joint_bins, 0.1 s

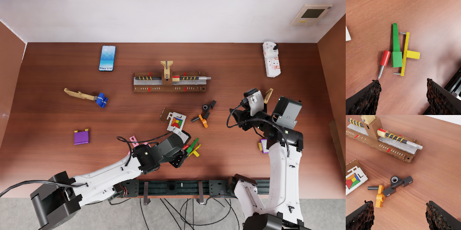R joints -19 64 49 -40 -38 -36, 296 -242 214, 64 43 -64, 51 -86 -6, 49. L joints -60 75 36 -17 7 -26, 146 -34 96, 19 -55 -82, -61 -72 34, 47. Camera 38 5 903, 31 0 -95, 0 -100 0

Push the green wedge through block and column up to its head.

128 128 128 128 128 128 143 126 130 126 132 125 126 135
